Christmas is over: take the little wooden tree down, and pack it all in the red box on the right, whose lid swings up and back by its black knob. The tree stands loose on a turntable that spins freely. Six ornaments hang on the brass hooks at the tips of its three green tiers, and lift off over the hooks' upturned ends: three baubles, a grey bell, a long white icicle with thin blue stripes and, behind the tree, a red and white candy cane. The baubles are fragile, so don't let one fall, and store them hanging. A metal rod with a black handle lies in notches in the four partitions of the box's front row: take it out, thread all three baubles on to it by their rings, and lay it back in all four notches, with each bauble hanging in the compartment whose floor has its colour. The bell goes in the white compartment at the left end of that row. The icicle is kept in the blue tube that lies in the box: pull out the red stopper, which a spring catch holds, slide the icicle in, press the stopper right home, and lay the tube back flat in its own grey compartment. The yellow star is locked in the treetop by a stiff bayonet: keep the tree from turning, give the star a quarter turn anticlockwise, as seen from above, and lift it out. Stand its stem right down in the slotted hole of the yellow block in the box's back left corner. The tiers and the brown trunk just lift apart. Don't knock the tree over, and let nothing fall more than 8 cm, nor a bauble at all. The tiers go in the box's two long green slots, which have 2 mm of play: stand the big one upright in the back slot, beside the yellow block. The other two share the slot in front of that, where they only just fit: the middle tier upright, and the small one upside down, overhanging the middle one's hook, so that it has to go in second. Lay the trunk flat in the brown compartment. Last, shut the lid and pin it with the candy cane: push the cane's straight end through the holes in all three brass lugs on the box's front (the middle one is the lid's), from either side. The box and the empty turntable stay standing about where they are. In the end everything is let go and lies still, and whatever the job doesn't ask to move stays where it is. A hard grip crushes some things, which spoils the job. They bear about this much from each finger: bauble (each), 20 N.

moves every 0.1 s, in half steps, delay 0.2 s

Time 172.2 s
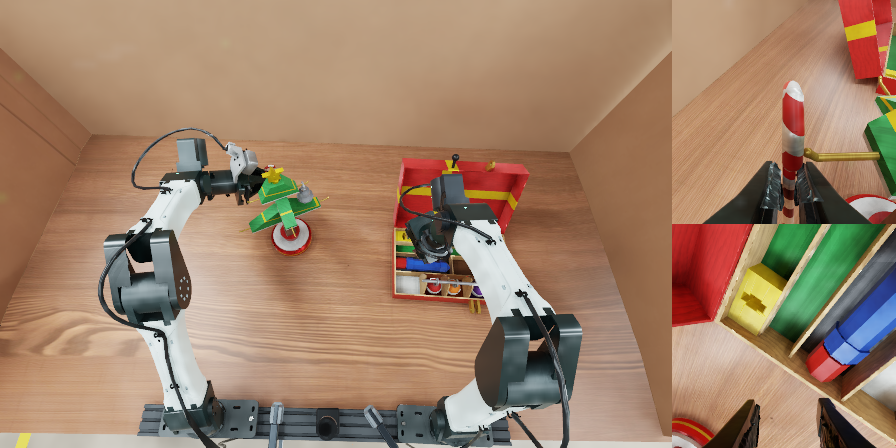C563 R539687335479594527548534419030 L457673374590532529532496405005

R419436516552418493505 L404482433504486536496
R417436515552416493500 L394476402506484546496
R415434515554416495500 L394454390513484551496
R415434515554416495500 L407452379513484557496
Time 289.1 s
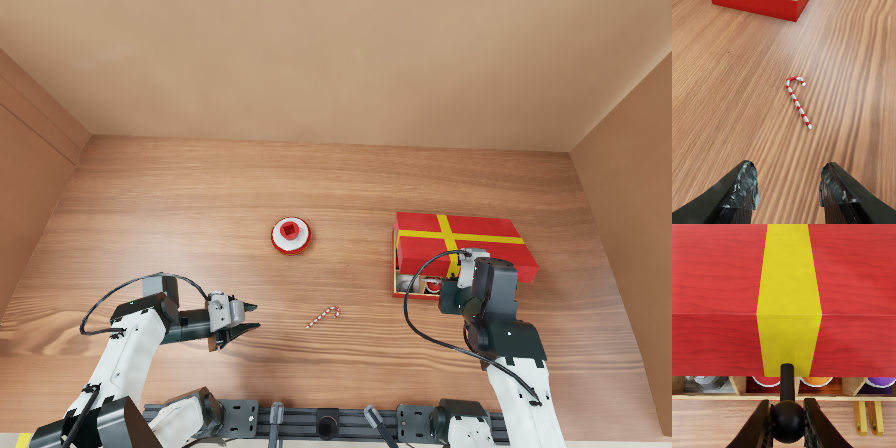C563 R559681305505581558600500491017 L453682291584550522525500403027

R495564482
R497552488
R497546490
R498536494
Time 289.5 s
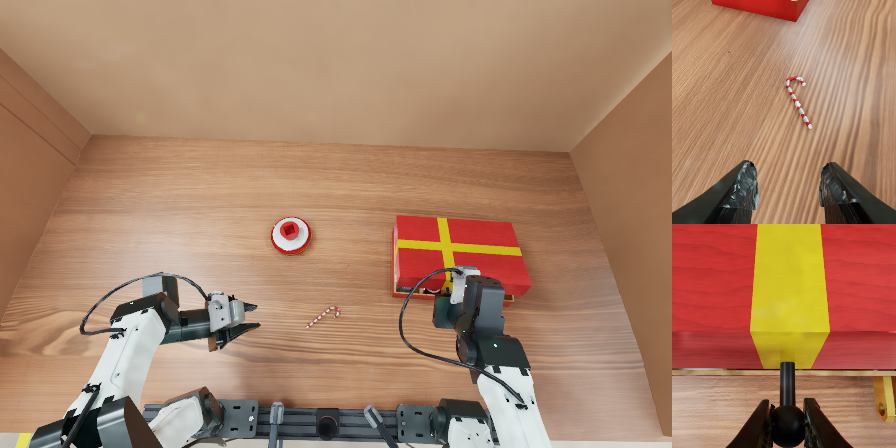C563 R559693301505582556600500491017 L453682291584550522525500403027

R498528496
R498524498
R498522498
R498522500
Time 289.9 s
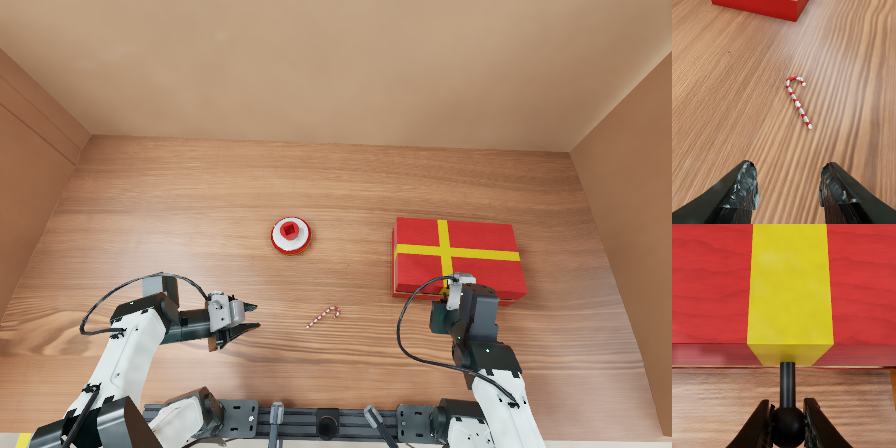C563 R558699300505582557600500491017 L453682291584550522525500403027

R498520502
R498514502
R498510502
R498510502
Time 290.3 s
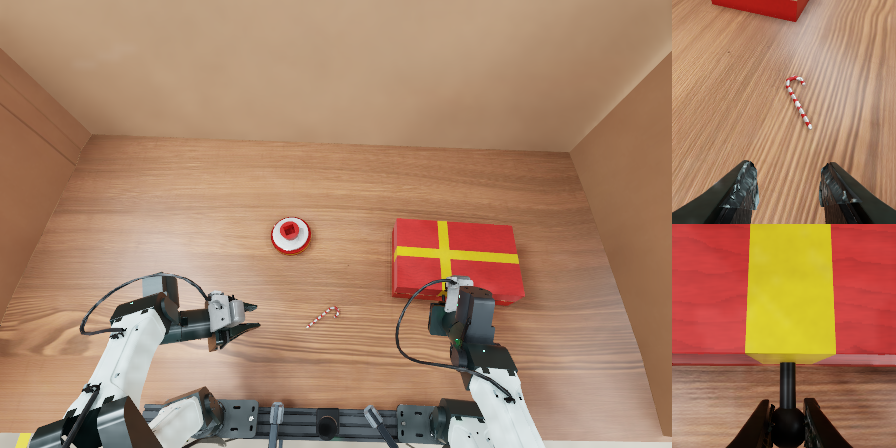C563 R558702300505582557600500491017 L453682291584550522525500403027

R498508502
R498508502
R498508502
R498506502
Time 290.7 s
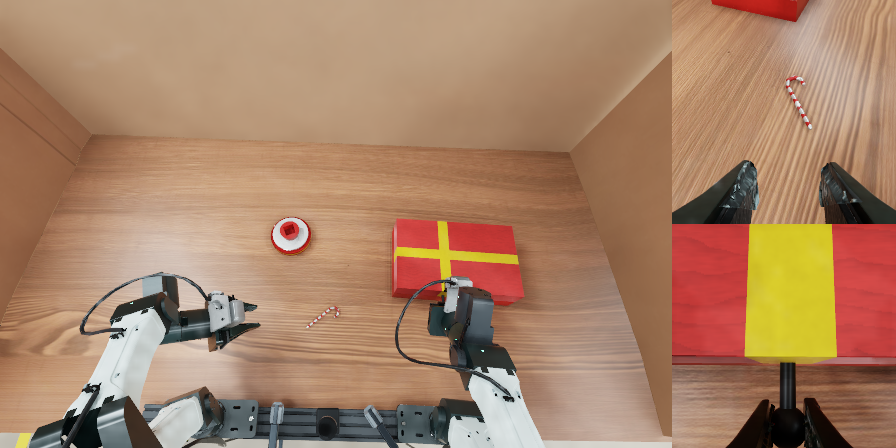C563 R558703300505582557600500491017 L453682291584550522525500403027

R498506502
R498506502
R498506502
R498506502
R498506502
R498506502
R498506502
R498506502
R498506502
R498506502500500500514
R498506502500500500513
R498506496498500500507
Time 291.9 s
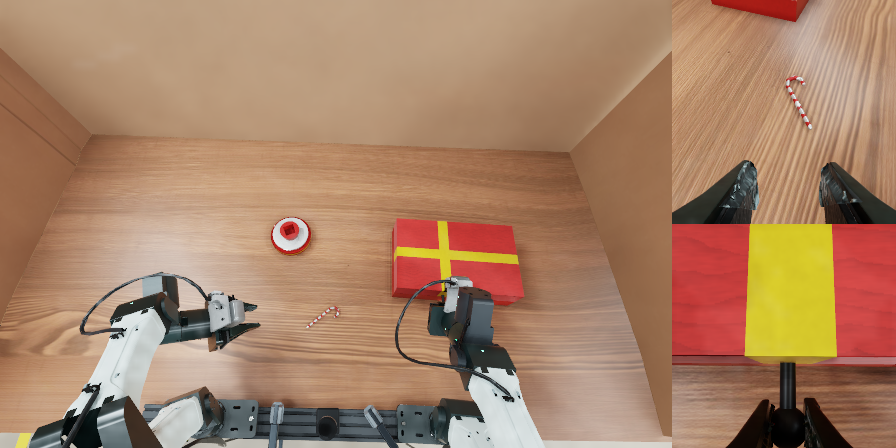C563 R558703301505582558600500491022 L453682291584550522525500403027

R498502498
hold
hold
R497468476498502502500
